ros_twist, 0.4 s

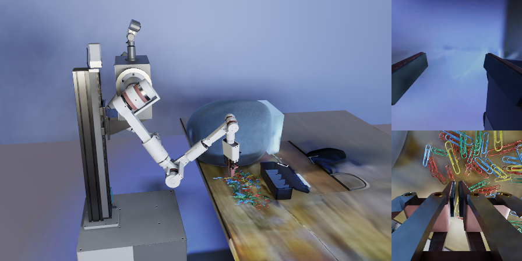R 504 -300 20, 11 21 -97, 42 -90 -14, 5. L 284 432 -336, 30 0 -95, 1 -100 0, 78. Base. Camera 24 -1959 873, 17 92 -34, 98 -18 0

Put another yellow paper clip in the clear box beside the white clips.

right_twist: {linear: {x: 0.002, y: 0.017, z: 0.001}, angular: {x: 0.00, y: 0.00, z: 0.01}}
right_gripper: {position: 0.006}
left_twist: {linear: {x: 0.000, y: 0.000, z: 0.000}, angular: {x: 0.00, y: 0.00, z: 0.00}}
left_gripper: {position: 0.078}
cmd_vel: {linear: {x: 0.000, y: 0.000}, angular: {z: 0.000}}
